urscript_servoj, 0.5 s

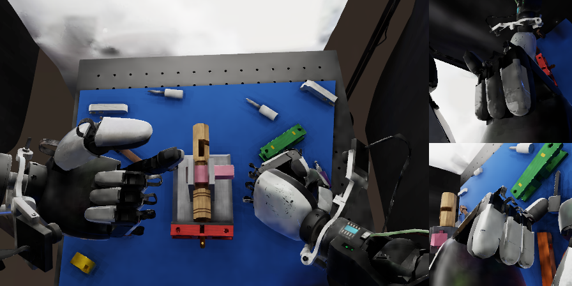R joints -47 -66 54 19 29 -158, 457 -127 18, 40 -17 -90, -37 -93 1, 12, tips 47 92 64, 49 54 69, 27 75 4, 40 74 -11, 54 71 -26. L joints 13 -44 61 118 -58 148, 374 69 283, 60 -71 37, -6 -50 -87, 37, tips 29 -107 73, 29 -46 75, 13 -73 13, 26 -76 -3, 41 -77 -15. Camera 174 17 684, 46 -1 -89, -2 -100 0
servoj([-0.8289, -1.1573, 0.9356, 0.3279, 0.4983, -2.7568]) # right
rq_move(224) # right
set_thumb([0.047, 0.092, 0.064]) # right
set_index([0.049, 0.054, 0.069]) # right
set_middle([0.027, 0.075, 0.004]) # right
set_ring([0.040, 0.074, -0.011]) # right
set_little([0.054, 0.071, -0.026]) # right
servoj([0.2194, -0.7742, 1.0614, 2.0559, -1.0100, 2.5867]) # left
rq_move(155) # left
set_thumb([0.029, -0.107, 0.073]) # left
set_index([0.029, -0.046, 0.075]) # left
set_middle([0.013, -0.073, 0.013]) # left
set_ring([0.026, -0.076, -0.003]) # left
set_little([0.041, -0.077, -0.015]) # left

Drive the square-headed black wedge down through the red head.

servoj([-0.7611, -1.0759, 0.8688, 0.3727, 0.4498, -2.7995]) # right
rq_move(255) # right
set_thumb([0.047, 0.093, 0.064]) # right
rq_move(141) # left
set_thumb([0.029, -0.106, 0.073]) # left
set_index([0.029, -0.047, 0.075]) # left
